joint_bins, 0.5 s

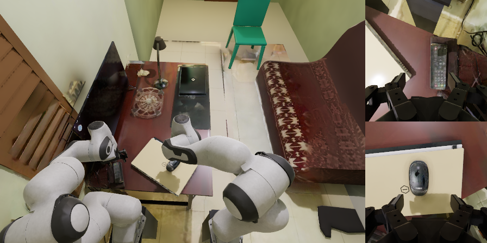R joints 37 -9 1 -147 11 136 21, 323 15 180, -11 8 -99, -59 -81 0, 77. L joints -5 -33 27 -167 17 126 119, 266 359 168, -15 -5 -99, -36 93 1, 70. Camera -135 -46 1211, 56 3 -83, 5 -100 -1

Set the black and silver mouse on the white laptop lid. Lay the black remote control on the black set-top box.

128 128 128 128 128 128 128 231 129 128 128 128 128 128 128 209
